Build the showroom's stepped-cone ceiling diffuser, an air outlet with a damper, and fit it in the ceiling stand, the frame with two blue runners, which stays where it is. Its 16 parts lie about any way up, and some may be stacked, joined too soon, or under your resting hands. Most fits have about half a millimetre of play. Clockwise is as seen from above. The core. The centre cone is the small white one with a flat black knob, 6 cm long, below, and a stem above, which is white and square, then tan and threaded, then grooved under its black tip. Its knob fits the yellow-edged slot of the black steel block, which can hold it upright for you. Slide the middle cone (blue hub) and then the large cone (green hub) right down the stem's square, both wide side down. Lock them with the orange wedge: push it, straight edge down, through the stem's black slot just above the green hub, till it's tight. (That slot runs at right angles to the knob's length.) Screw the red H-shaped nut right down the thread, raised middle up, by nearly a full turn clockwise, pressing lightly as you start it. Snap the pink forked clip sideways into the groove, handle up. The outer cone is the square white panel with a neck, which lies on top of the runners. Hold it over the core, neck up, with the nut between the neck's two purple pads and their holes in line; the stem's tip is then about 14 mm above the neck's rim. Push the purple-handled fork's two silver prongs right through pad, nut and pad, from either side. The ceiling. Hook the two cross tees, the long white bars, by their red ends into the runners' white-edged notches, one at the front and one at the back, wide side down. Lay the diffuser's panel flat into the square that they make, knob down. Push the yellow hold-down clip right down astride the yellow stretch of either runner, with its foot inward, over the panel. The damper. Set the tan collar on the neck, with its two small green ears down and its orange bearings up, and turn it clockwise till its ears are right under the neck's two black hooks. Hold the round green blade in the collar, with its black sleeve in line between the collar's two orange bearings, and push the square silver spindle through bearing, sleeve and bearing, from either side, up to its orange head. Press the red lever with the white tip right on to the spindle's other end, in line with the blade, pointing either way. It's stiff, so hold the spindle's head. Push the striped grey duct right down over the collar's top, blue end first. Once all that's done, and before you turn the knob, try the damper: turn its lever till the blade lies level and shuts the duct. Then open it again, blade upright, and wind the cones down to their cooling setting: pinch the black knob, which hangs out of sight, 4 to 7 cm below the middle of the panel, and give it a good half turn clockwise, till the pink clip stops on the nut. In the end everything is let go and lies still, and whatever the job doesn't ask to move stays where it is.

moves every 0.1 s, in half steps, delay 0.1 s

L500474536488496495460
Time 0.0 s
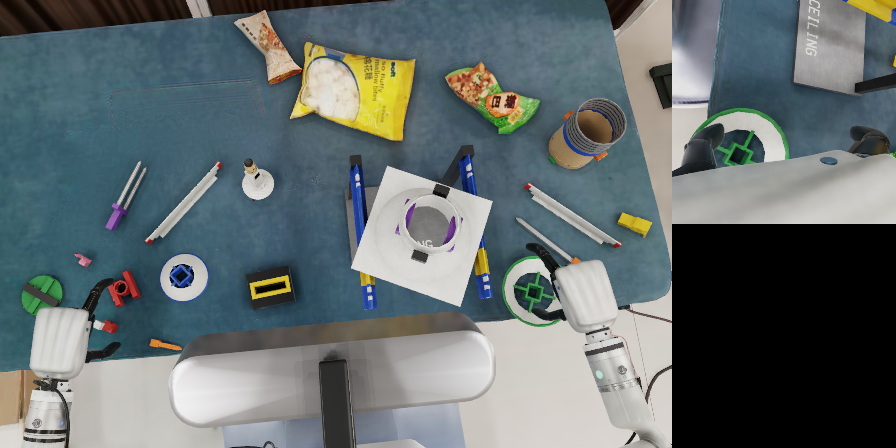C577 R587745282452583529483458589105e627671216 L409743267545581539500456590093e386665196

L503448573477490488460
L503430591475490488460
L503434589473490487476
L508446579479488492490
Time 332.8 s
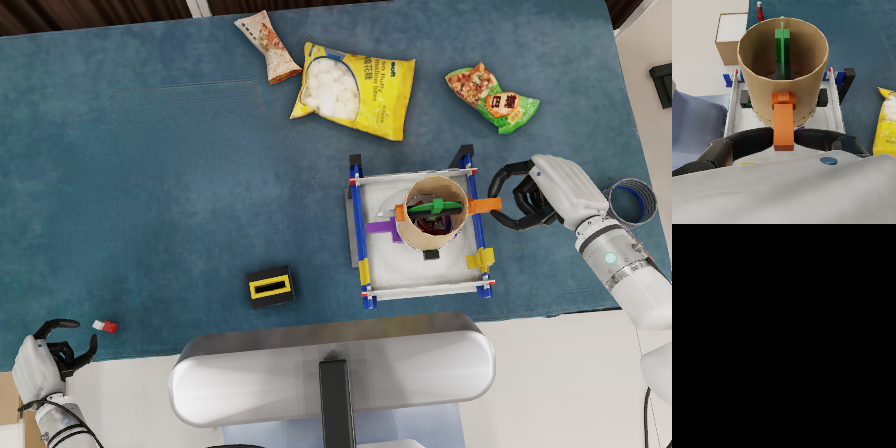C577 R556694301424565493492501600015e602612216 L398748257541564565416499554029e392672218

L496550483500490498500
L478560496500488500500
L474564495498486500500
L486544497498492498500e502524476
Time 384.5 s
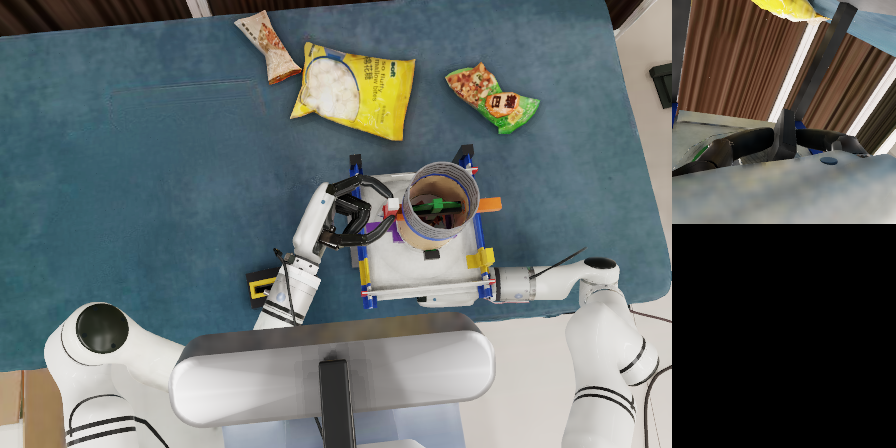C577 R536745300455489589416537462016e597693252 L519686297594466508491497600021e431667254

R502502502502528500500 L446540497494500501540
R504502502502526500500 L460556494488500503540
R504502502502522500500 L475552493488500503540
R502502500502520500500 L477552494482502502527
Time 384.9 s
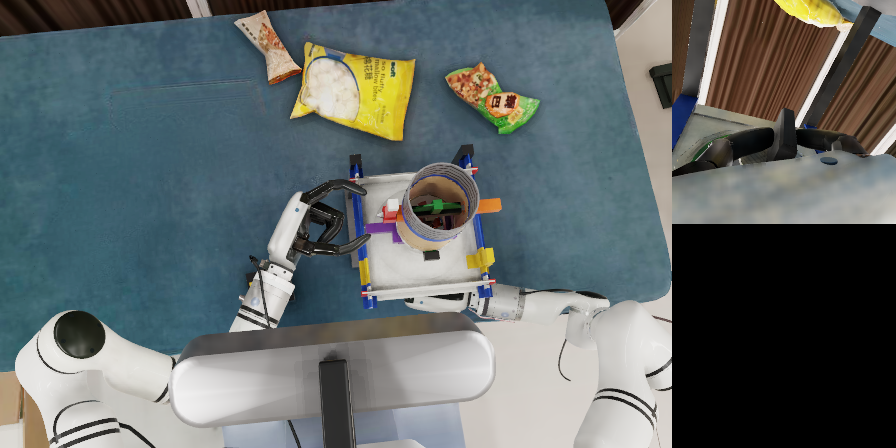C577 R536745300472487595410537478016e603688250 L510695297594468510490504599068e424668251

R502502502504522500500 L477560492476502502514
R502502500504520500500 L477556494478502504506
R502502500502520500500 L480556494480502502500
R500502500502522500500 L480562496482502502500
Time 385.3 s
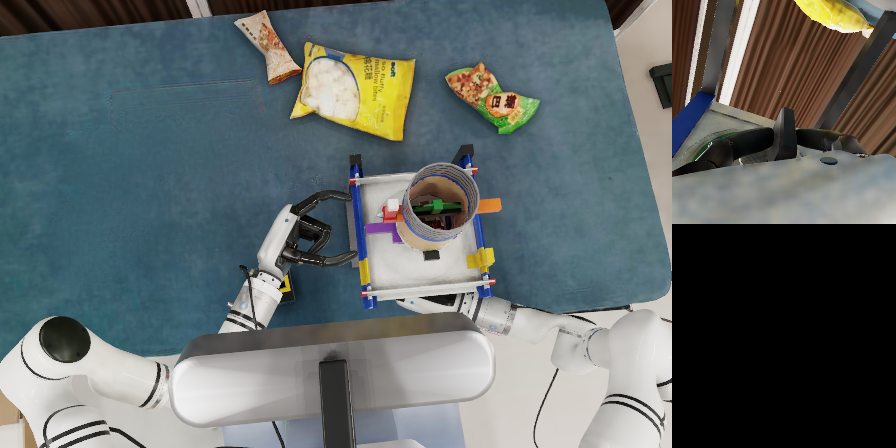C577 R536746300486484598408538493016e606689247 L506707295595471513492519598080e420669249

R500502500502522500500 L480568496483500504500
R500502500502520500500 L486568497488500503500e487532487
R498502500504520500500 L492572495490502501500e491544485
R498502500504522500500 L492572495490502499500
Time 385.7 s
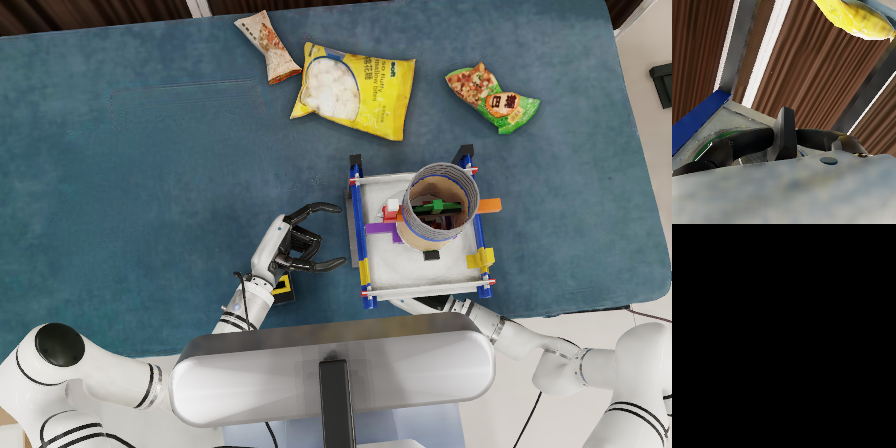C577 R537746300501480598408538509016e608693242 L502721295595474516492529595080e418673247

R498504498502522502500 L494572495492500499500
R498504498502520502500 L494572495494500501500
R498502500502518500500 L497568494494502501500
R498502500500512500500 L498542496
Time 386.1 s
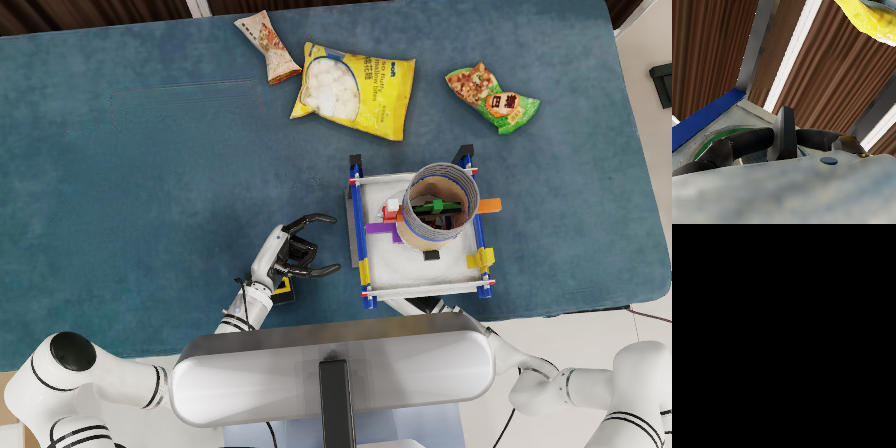C577 R537746300516477596410537523016e608698237 L500735294595475517492534594080e418681245

R498502500500510500500 L500534496496500500500
R500502500500510498500 L500532498
R498502498500510500500 L498536496496502500500
R498502498500508500500 L500528496
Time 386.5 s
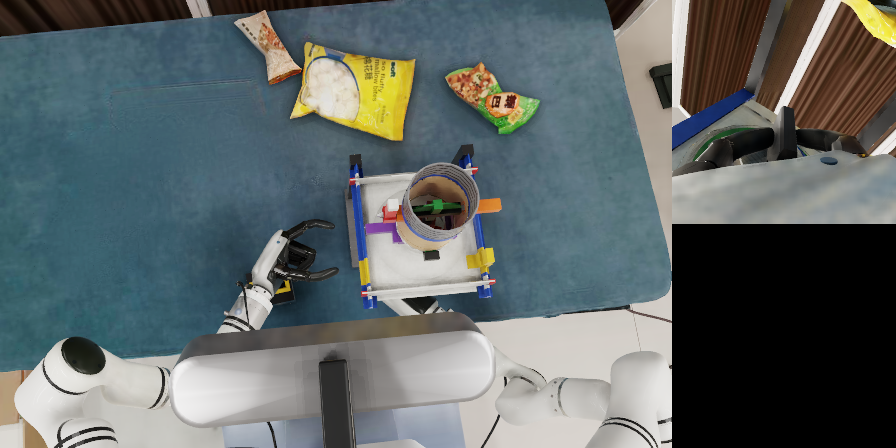C577 R537746300523477595412537530016e608701234 L500742294595475517493536593080e419685243

R496502498500506500500 L500522498
L500516498498500500500
R496502500500504500500 L500514498
L500514498
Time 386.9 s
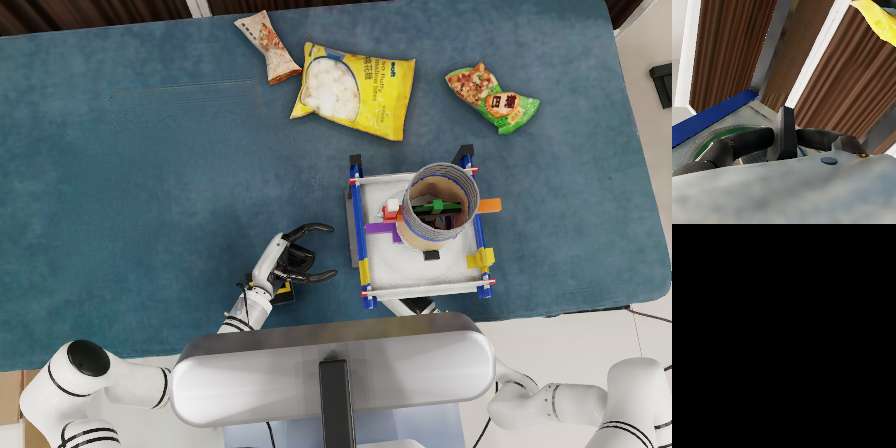C577 R537746300526476593414537534016e607703232 L499745294596476517493537593080e420687243

R496502498500504500500 L500516498
L502514498498500500500
R498502498500516500500 L502508498
R498502500500528500500
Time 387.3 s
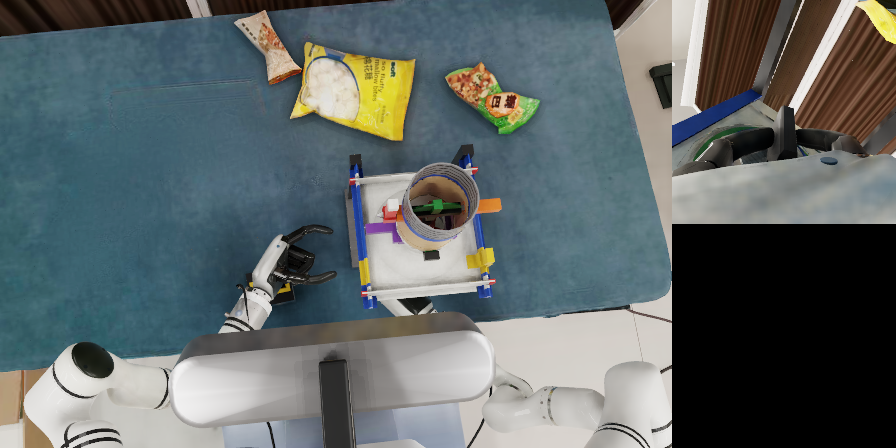C577 R537746300532474591417538540016e604707229 L499748293596476517493538592080e420688242

R494504497498532504500
R498502500498534502500
R498502500498520502500
R496502500498504504500
